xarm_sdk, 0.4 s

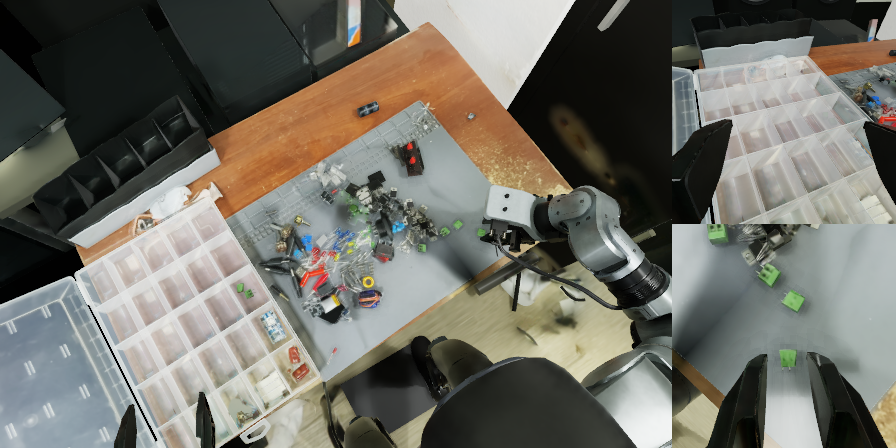R 230 -231 29, 34 38 -86, 72 -69 -2, 23. L 221 288 155, 91 -34 -25, -34 -94 6, 82. Camera 161 79 748, 26 -13 -96, -49 -87 -1
right.set_servo_cartesian([229.8, -231.4, 29.2, -178.4, -30.5, 45.3])
right.set_gripper_position(244)
left.set_servo_cartesian([220.8, 287.6, 154.6, 165.8, -75.2, -6.0])
left.set_gripper_position(850)

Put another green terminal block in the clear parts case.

right.set_servo_cartesian([229.9, -231.2, 14.1, -179.3, -30.2, 45.8])
right.set_gripper_position(249)
left.set_servo_cartesian([220.8, 287.6, 154.7, 165.8, -75.2, -6.1])
